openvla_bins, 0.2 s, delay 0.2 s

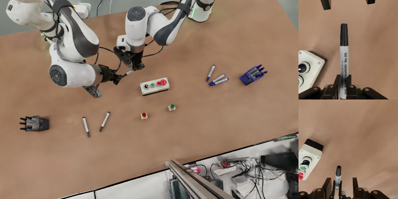R -173 -135 806, 34 -17 93, -76 -62 16, 39. L -84 -185 882, -12 38 92, -67 -72 21, 13. Camera 951, 0 -27 -96

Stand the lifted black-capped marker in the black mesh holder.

132 126 129 130 131 134 116 123 127 129 128 126 123 1
